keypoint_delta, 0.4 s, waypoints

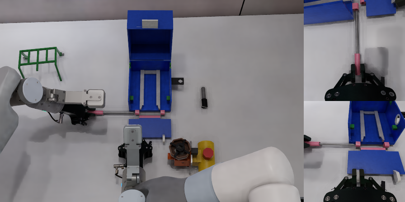R -44 1015 396, 0 48 88, 100 0 0, 6. L -172 1014 475, 50 84 20, -1 24 -97, 10. Camera 1039, 0 89 45, 100 0 0

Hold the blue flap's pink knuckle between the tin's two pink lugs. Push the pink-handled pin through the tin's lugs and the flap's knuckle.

R499501508507499501495499500 L499501500502495510502500490
